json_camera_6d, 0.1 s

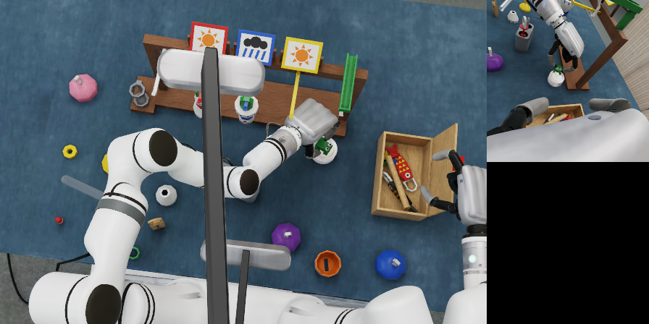R 356 24 1149, -65 -34 68, 34 -93 -14, 52, tips -3 86 134, -15 131 153, -14 79 81, -30 80 71, -46 83 61. L 174 -38 1337, 40 51 76, 59 -78 21, 32, tips 0 90 125, 20 119 148, 18 80 81, 34 81 71, 54 79 71. Camera 1354, 0 -26 -97
{"right": {"position": [0.356, 0.024, 1.149], "rotation": [-0.682, -0.139, -0.718, 0.342, -0.929, -0.144], "gripper": 0.052, "thumb": [-0.003, 0.086, 0.134], "index": [-0.015, 0.131, 0.153], "middle": [-0.014, 0.079, 0.081], "ring": [-0.030, 0.080, 0.071], "little": [-0.046, 0.083, 0.061]}, "left": {"position": [0.174, -0.038, 1.337], "rotation": [-0.698, -0.372, 0.612, 0.594, -0.778, 0.205], "gripper": 0.032, "thumb": [0.000, 0.090, 0.125], "index": [0.020, 0.119, 0.148], "middle": [0.018, 0.080, 0.081], "ring": [0.034, 0.081, 0.071], "little": [0.054, 0.079, 0.071]}}

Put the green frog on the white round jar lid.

{"right": {"position": [0.356, 0.025, 1.149], "rotation": [-0.682, -0.139, -0.718, 0.341, -0.929, -0.145], "gripper": 0.058, "thumb": [-0.003, 0.087, 0.133], "index": [-0.015, 0.130, 0.153], "middle": [-0.014, 0.079, 0.081], "ring": [-0.030, 0.080, 0.071], "little": [-0.046, 0.083, 0.061]}, "left": {"position": [0.180, -0.042, 1.338], "rotation": [-0.703, -0.353, 0.617, 0.581, -0.786, 0.211], "gripper": 0.000, "thumb": [0.000, 0.089, 0.125], "index": [0.020, 0.119, 0.148], "middle": [0.018, 0.080, 0.081], "ring": [0.034, 0.081, 0.071], "little": [0.054, 0.079, 0.071]}}
